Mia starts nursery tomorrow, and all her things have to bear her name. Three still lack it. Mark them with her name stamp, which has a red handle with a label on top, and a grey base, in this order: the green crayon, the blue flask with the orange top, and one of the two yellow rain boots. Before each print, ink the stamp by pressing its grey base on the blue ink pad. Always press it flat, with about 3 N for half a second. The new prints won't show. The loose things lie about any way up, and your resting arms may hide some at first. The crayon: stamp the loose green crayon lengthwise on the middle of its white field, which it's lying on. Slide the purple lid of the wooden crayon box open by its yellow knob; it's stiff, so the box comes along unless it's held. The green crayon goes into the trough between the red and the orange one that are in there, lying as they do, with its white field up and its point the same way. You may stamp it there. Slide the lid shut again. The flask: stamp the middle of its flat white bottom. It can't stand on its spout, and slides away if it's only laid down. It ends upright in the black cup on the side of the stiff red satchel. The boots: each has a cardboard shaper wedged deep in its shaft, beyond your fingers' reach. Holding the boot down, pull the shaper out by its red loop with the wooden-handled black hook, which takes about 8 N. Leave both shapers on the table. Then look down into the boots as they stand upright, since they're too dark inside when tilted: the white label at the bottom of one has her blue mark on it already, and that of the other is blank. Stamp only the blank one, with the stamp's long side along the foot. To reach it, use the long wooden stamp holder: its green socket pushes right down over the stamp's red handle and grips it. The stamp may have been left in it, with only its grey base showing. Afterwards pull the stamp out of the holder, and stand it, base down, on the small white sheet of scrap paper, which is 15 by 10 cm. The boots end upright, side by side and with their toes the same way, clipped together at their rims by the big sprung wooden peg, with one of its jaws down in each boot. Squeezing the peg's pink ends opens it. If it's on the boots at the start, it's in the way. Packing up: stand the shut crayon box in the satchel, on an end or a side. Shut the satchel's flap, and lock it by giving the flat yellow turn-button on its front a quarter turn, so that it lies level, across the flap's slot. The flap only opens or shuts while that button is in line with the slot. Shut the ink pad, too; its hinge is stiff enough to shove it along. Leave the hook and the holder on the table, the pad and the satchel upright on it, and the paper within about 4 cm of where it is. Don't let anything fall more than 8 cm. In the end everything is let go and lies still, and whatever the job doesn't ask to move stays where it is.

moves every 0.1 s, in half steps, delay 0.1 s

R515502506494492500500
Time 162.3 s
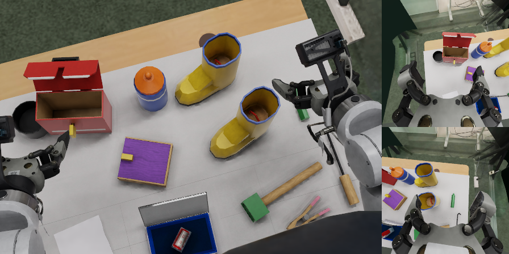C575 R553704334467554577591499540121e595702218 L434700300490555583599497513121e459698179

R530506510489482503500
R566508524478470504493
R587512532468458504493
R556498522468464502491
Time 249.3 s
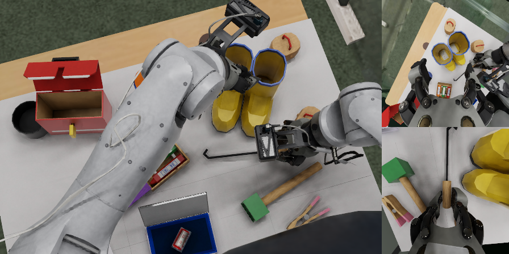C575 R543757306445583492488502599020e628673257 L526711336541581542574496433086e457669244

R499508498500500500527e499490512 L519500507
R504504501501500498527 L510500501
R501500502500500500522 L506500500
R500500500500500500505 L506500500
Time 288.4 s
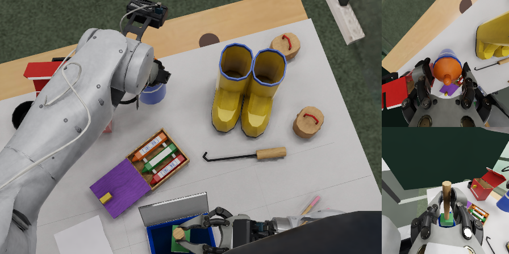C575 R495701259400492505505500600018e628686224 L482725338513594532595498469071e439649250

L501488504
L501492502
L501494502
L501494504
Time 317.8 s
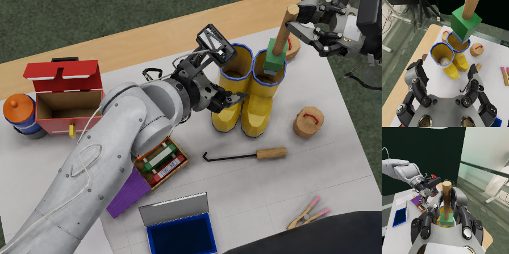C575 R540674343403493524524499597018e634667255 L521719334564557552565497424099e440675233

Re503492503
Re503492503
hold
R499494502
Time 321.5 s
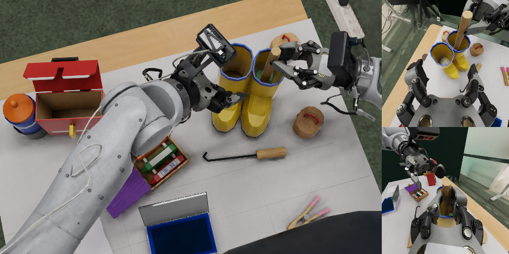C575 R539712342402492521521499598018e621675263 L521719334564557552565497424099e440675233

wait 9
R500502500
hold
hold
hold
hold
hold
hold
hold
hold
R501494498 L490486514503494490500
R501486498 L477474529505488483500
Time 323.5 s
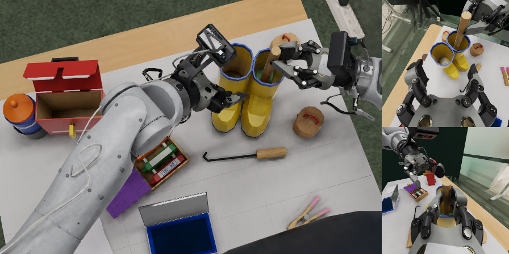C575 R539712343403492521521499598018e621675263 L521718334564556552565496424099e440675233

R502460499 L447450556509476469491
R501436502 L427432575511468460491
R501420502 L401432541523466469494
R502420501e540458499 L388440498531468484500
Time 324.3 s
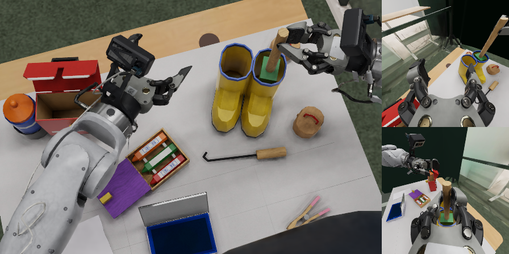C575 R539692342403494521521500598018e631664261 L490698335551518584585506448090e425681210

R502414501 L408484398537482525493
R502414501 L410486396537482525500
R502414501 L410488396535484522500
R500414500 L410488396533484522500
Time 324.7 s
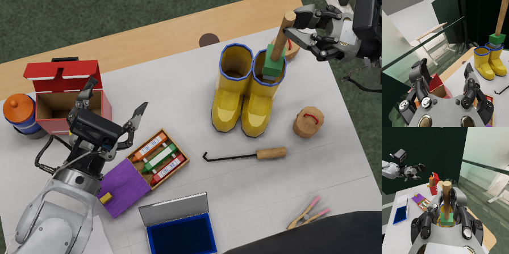C575 R539675343403494521521500598018e636658260 L469693313536497593588536468083e414676184

R480438484486504506490 L408488398535482524500
R457462469468508512490 L412490397534482526500e486456417
R441482450457506513490 L448516394533478530500e510486428
R440488448455506512490 L484538394533472532500
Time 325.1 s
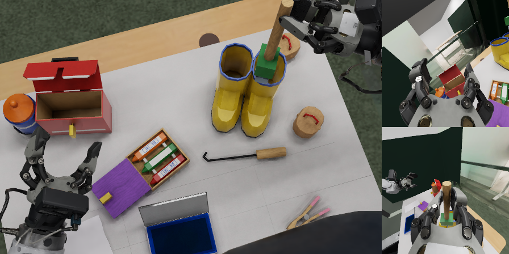C575 R535668340404492528526516595018e639654258 L453690296526479594583555490083e411669170

R440488448456506511490 L545568421518476524490
R439490450456506511490 L587582449506480516490
R437500458459506505490 L592570469502482509491e603576472
R433514465465504499490 L579562476502486509500e610566468
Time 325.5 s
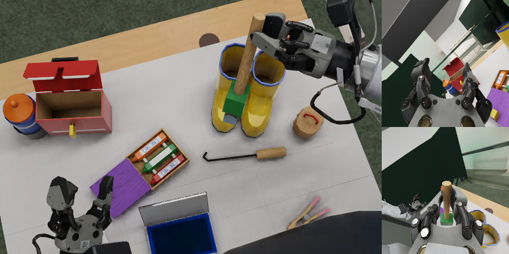C575 R523668333407497537531547582018e640653257 L462701282515469594572569511073e421677163

R429518470468502497490 L546544484501488504500
R431516473467502499490 L525530490499492502500
R431514473465504499490 L511512497e543512481
R429514472466504497490 L505506497e542508476
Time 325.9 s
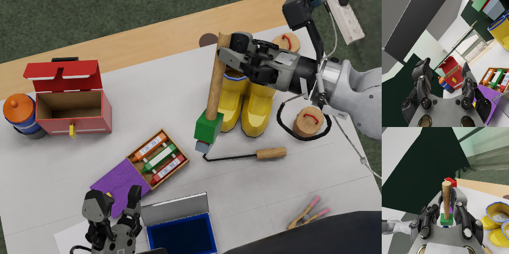C575 R510676328409513541538567563018e634659262 L473709279511469594568571516071e436686159

R427514471468502497490 L494502498
R428514474468504497490 L496502499
R430518489473504493490e436542530 Le531504484
R431520502479502486490e428536536 Le539504480
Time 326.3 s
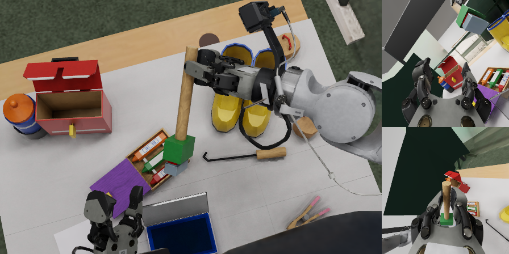C575 R499682325412526540544577547018e626664267 L472709279510469594568571516071e440687156

R432520512480504484490 L492502498
R430516512480504484490 L494500498
R429518509480504484490 L498500499
R429520509481504484490 Le530504488
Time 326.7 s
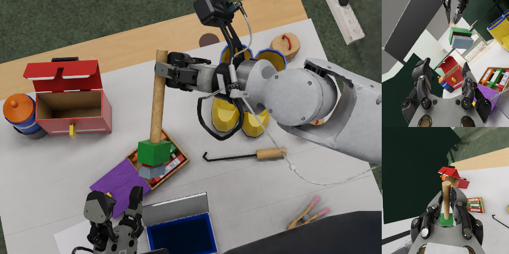C575 R487689327419544538556576532018e611669274 L472709279509469595568571517071e445687154

R438516508483502487490 Le537504485
R446512508484502489490 L496500499
R463506506491502493490
R474500503495500496490
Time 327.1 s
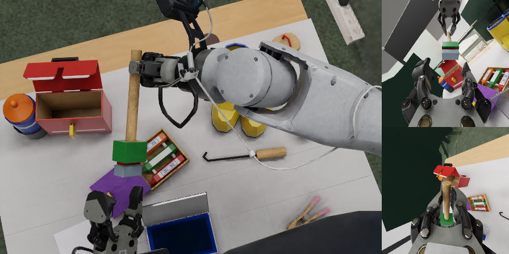C575 R477694329425556534565573522018e597668280 L472709279509469595568571517071e449688153

R487498501 Le516502494
R496494501 Le516502494
R498494499
R498494499
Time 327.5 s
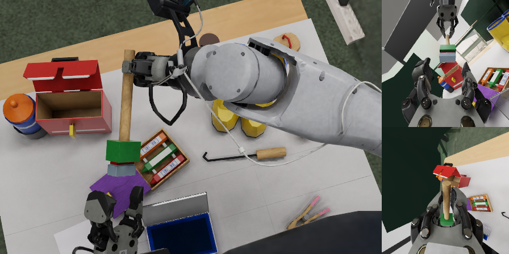C575 R475695329426558533566572520018e594668281 L472709279509469595568571517071e451688152

R498494499
R498494499
R498494499
R498494499
R498496499
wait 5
L500498506
L501496513
L500492523499498502500
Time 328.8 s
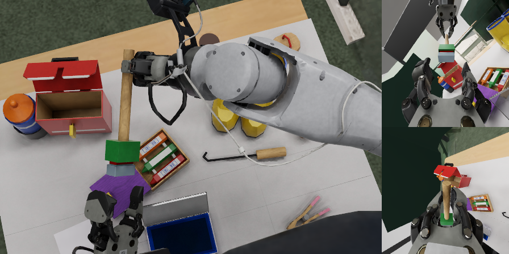C575 R475694329425558533566573520018e594668281 L472709279510469595568571516071e452688152

L500488531e517512515
L501484535e518512517
L498482537
L497486532501498502500
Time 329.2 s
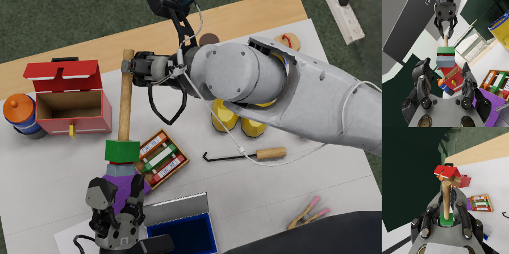C575 R475694329425558533566573520018e594668281 L473708285509470595567572516071e454690155

L499490527
L499494518
L499496512
L500498506500500500460
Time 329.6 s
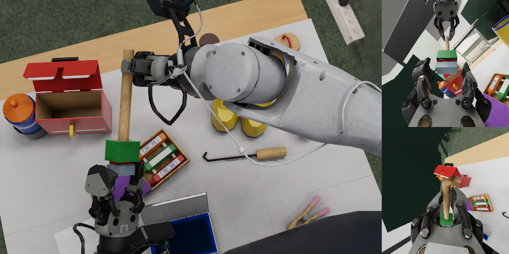C575 R475694329425558533565573520018e594668281 L472706289509469595567573517071e454691158

L501500504500500500460
L499500502500500500460
L499500502500500500460
L499500502500500500460
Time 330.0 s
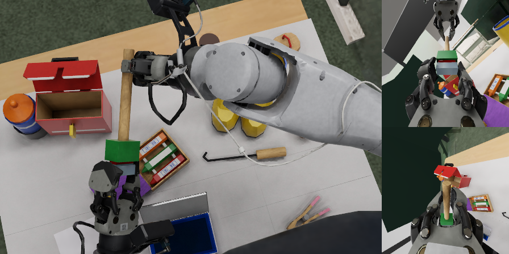C575 R475694329425558533565573520018e594668281 L472706290509469595567573517048e454692158

L499500502500500500460
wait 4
R501498504 L499500496
R502498509 L500502494
R502492521 L498504485
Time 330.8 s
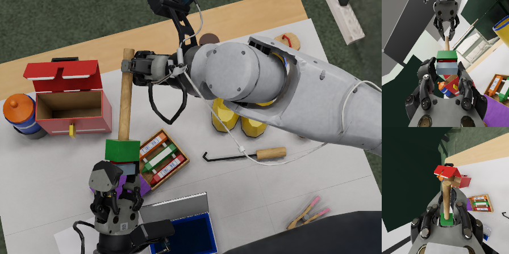C575 R474694329425558532565573520018e593667282 L472706290509469595566573517048e454691158

R503488534 L498508479
R506486537 L498508479
R504490530 L497506482
R502494521 L497502487
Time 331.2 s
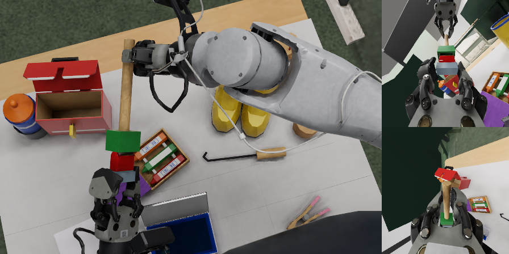C575 R475692333425558532565573520018e593665283 L472707287509470595567573517048e454691156

R503496518 L498500491
R503498511 L497498495
R502498507 L499496498
R501500504 L499496498
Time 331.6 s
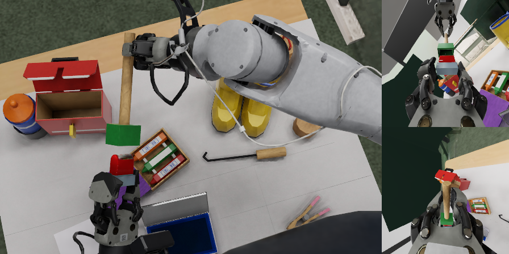C575 R475691335425558532565573520018e592664283 L472708285509470595567573517048e454690155

R501500504 L499496498
R503500505e503490505
R503500505
R504500507
R504500507
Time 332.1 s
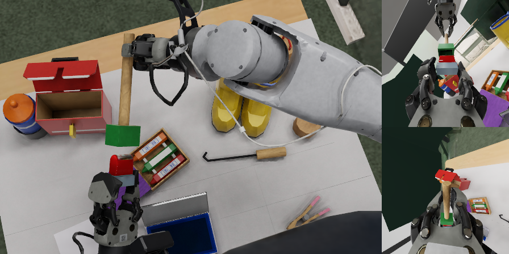C575 R475692335425558532565573520018e593663284 L472707285509469595567573517048e454690155

R502500507
R503500505
R503500505
R503500505
R503500505
R503500505
R503500505
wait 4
R519510505503492497490
R539518511506486493490
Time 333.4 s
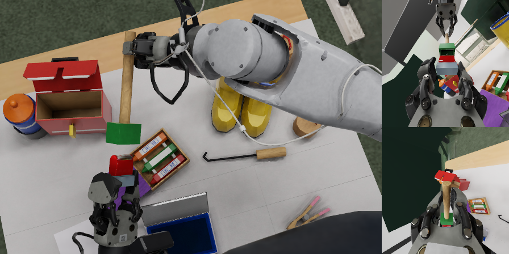C575 R475692336425558532565573522018e594662284 L472707285509469595567573517048e454690155

R584544517512470480490
R613562513518454474490
R624578493522446467490
R613582465522442465490
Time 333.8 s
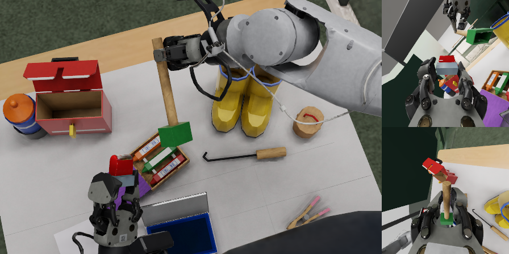C575 R491700336426565517564561547018e603657284 L472707285509469595567573517048e454690155

R599580442522440467490e541490488
R596580439522440467490e535498485
R593580434519438468490
R593582432520438466490
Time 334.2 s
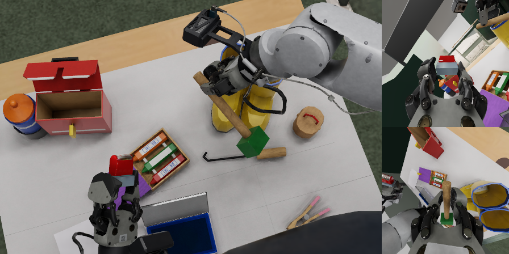C575 R510716326440580499547536581018e611653282 L472707285509469595567573517048e454690155

R590580429522438467490
R586578422520436466490
R578578412520438466490
R572576406519438468490e519518483
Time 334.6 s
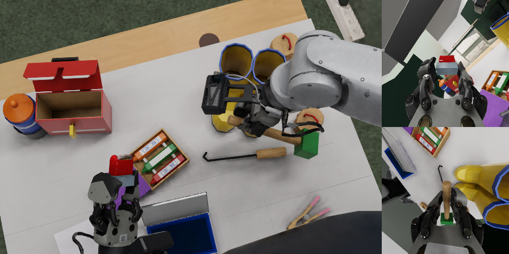C575 R527732312464593492511513598018e616652280 L472707285509469595567573517048e454690155

R569578394519436468490e516526480
R567580392519436468490
R556580401514446473490
R546578417510456478490
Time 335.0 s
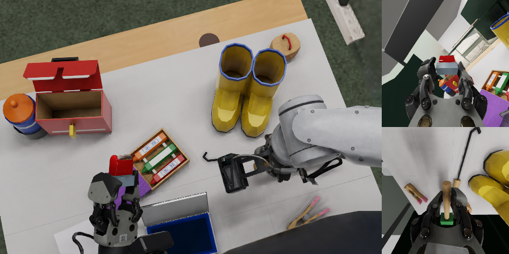C575 R541748294489599497469499595018e618656277 L472707285509469595567573517048e454690155

R524562451504476487490
R506544472499492496490
R499526498e496518493
R501518496
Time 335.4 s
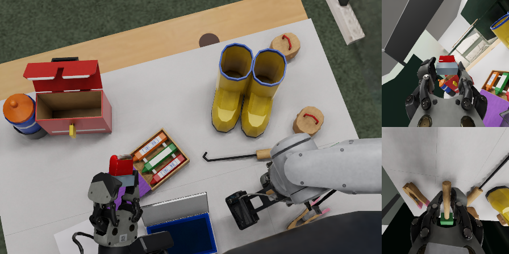C575 R545759286497600500455499589018e617661276 L472707285509469595567573517048e454690155

R499510498498500499529
R499504498498500499529
R496500499499500502524
R497500497499500502507
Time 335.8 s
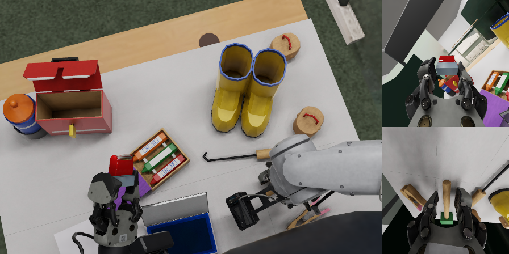C575 R545760286498600499455500589042e616662276 L472707285509469595567573517048e454690155

hold
hold
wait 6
R500482500
R500466500
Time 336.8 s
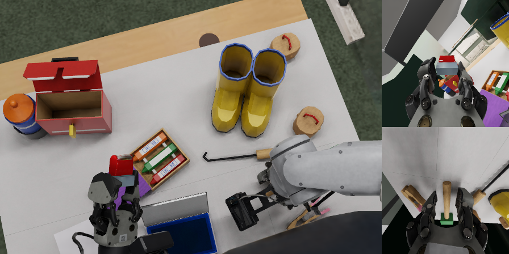C575 R545760285497600498455500589046e617661276 L472707285509469595567573517048e454690155

R488428507495504505500
R477398508490508508500
R450382522479518517500
R431382524466526524500
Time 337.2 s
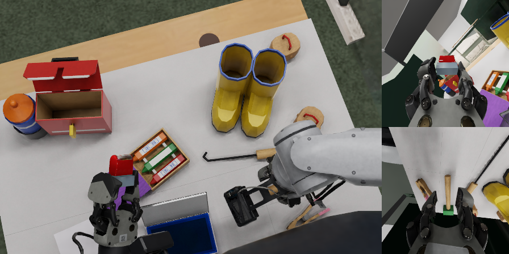C575 R542745284493599490460506591046e619656277 L472707285509469595567573517048e454690155

R424382535463530527500
R424382535463530527500
R425382531464530525500 L506482502500508492490
R423384531464530525500 L513464504500518485490
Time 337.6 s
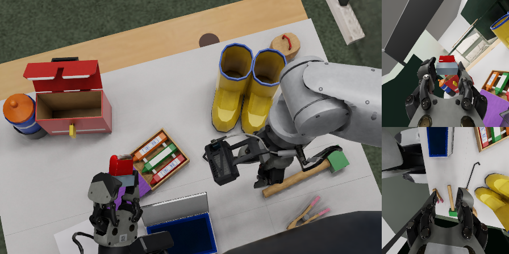C575 R527722287471589466476528593046e618650280 L472707285510469595568572516048e453690155

R424384529464530525500 L527424507504534472490
R424386527462530525500 L536396512507548458490e458494511
R424384527462528525500 L540378513510552455490
R425386525462528525500 L536380514508550457490
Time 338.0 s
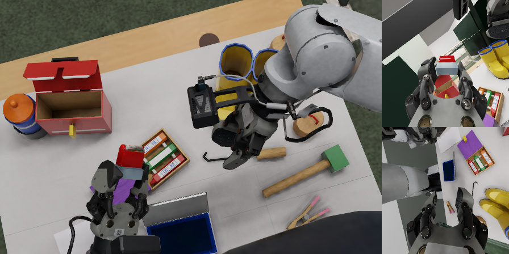C575 R512698291447569451488551585046e614648283 L478692287527463589585553496048e446689156

R425384525461530527500 L530396512506542462490
R425386523460530526500 L524410511507536469490
R435402519465524521500 L517440507506524479490
R444420514472520519500 L512460503505514489490
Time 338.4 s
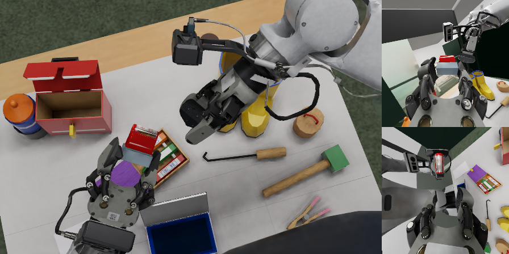C575 R496673296424540448493574567046e609647285 L484671289540450577591529471048e441689162

R462446510482514514500 L508484502502508494490
R478468506488508507500 L504494501
R489486503495504503500
R495496503
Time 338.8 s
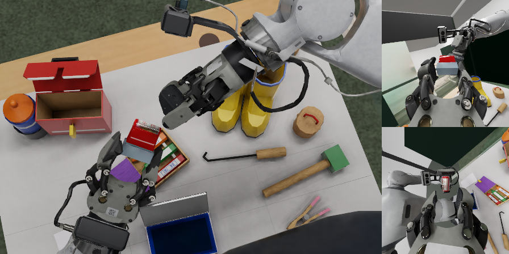C575 R490665297419530450493579560046e608648285 L485669289541449575591527469048e440690164

hold
hold
hold
hold
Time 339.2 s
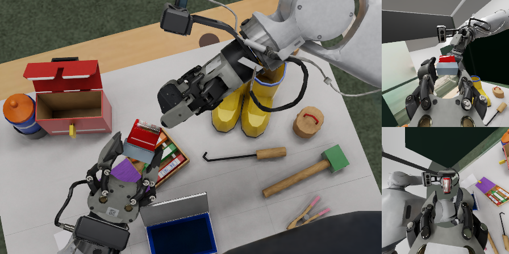C575 R490665297418530451493579560046e607648286 L485669289542449575591527468048e440690164

hold
R497502497
R491502493
R483506487498500499500
R476510481
R473514478498502499500
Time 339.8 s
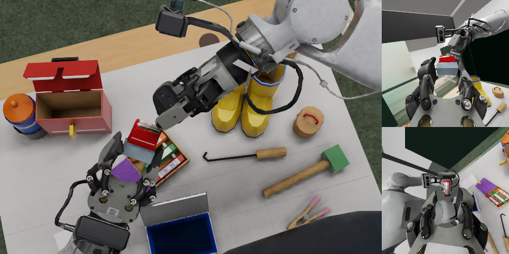C575 R488665296418530451493579560046e607649286 L485669289542449575591527468048e441690164

R473512478
R479510480
R480508482
R487506488
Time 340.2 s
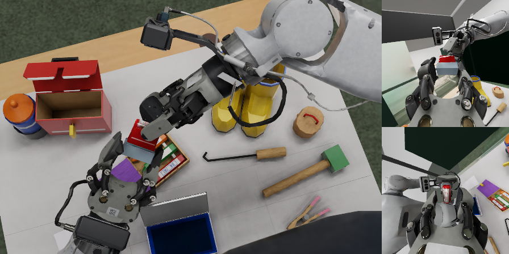C575 R483667293417529452494580560046e605650286 L485669289542449575591527468048e441690164

R490506491
R495504495498500499460
R499502498499500498460
R501502498499500498467
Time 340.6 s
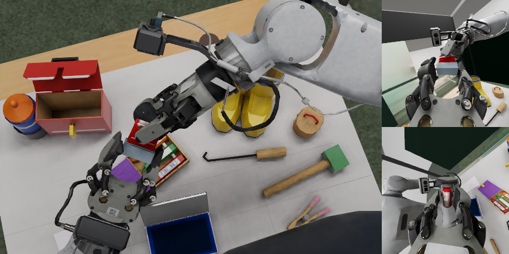C575 R481668292417529452494580560021e603650286 L485669289542449575591527468048e441690164

R501500498500500500480
R501500498500500500481
R501500498500500500481
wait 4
L500500500500500500518
L500500500500500500518
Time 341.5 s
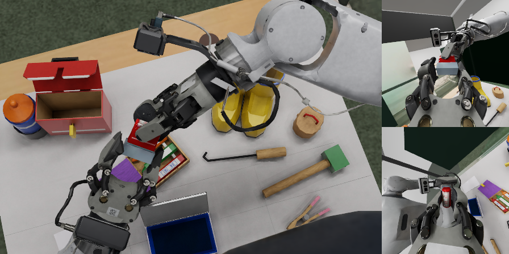C575 R481668292417530452494580560020e603650286 L485669289542449575591527468048e441690164

L500500500500500500516
hold
hold
hold
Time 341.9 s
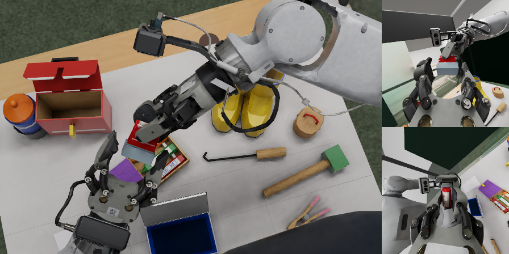C575 R481668292417530452494580560020e603650286 L485669289542449575591527468065e441690164

hold
L497504495
L493508488
L486518475
L480524467
L482524468
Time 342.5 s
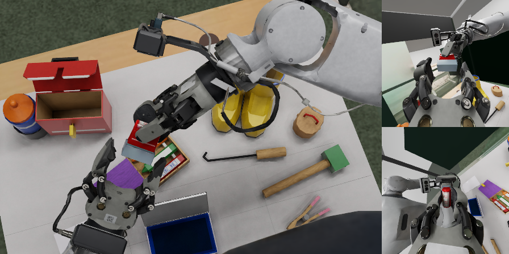C575 R481668292417530452494580560020e603650286 L484671285542448575591527468065e440688161

L483522472
L488516482
L491512489
L495504495
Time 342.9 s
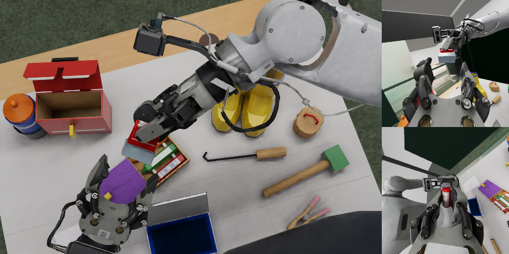C575 R481668292417530452494580560020e603650286 L482674281542449575591527468065e439686158

L497502497
hold
hold
L485508502488496499500
L469516506478490498500
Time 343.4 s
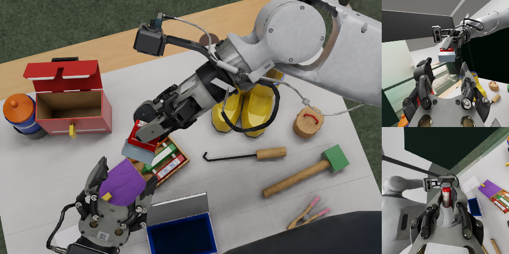C575 R481668292417530452494580560020e603650286 L480676281541451577591526468065e438685155

L445532510459484497500
L425546515443478495500
R494520492507498498490 L418548513437476495500
R490542485514496495490 L418546513439476496500
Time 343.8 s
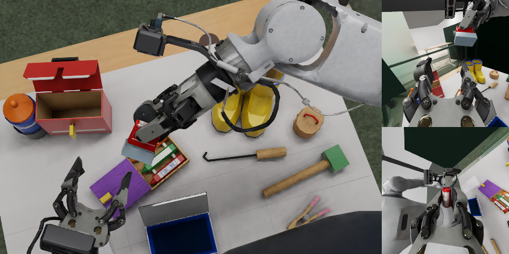C575 R481669292418530452495580560020e603650286 L468684284529478593595514474065e436680149

R477580464526488489490 L418544513439476496500
R468612452533484484490 L417544514439476496500
R461622437535482485490 L419540515441476496500
R460620435535482485490 L418538519441476496500
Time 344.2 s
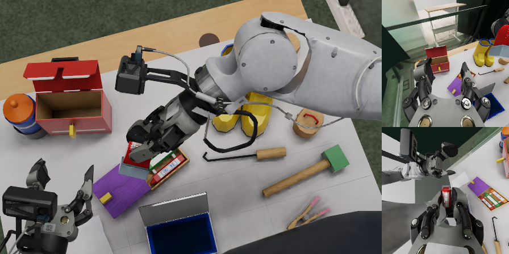C575 R477686287424547455497566575020e598652287 L451696286511523597599501488065e432676148

R458618432533484486490e443542495 L417534521441476496500
R455614429532484488490e439548489 L417532523443478497500
R453612423528484489490 L425528523451480497500e463522604
R451610422528484489490 L436524522459482499500e471512598
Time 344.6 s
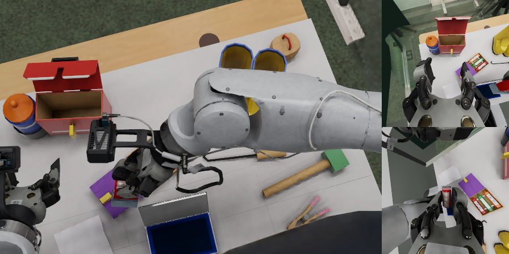C575 R469710276434565463494545589020e587659286 L434706289497563578600496506065e424680163

R450612424530486490490 L462514517473488499500
R447610423532484490490 L478506513484494498500
R439604419533482493490e403544461 L490504506492498498500
R431598421535482493490e394544448 L495500505
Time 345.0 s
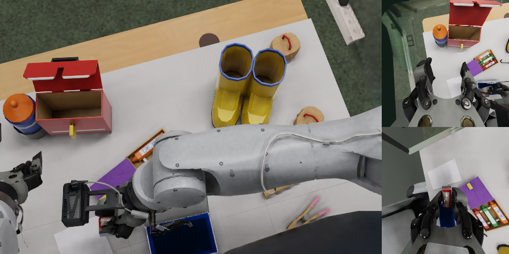C575 R458732264442578475488523597020e571664283 L427709291493576565599497515065e420681175

R434582424529484493490 Le485488500
R440566432524486496490 Le484484500
R456542455517490498490
R474528468511492499490
